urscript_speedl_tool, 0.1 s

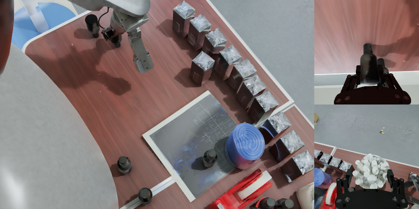R 366 659 62, 54 57 62, 74 2 -67, 69. L -118 900 586, -22 91 35, -85 0 -53, 32. Camera 974, 0 93 38, 100 0 0

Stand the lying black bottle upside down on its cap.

speedl(in_tool([0.000, 0.000, 0.000, 0.00, 0.00, 0.00]), a=5) # right
rq_move(0) # right
speedl(in_tool([0.005, 0.000, -0.002, 0.00, 0.00, 0.00]), a=5) # left
rq_move(76) # left
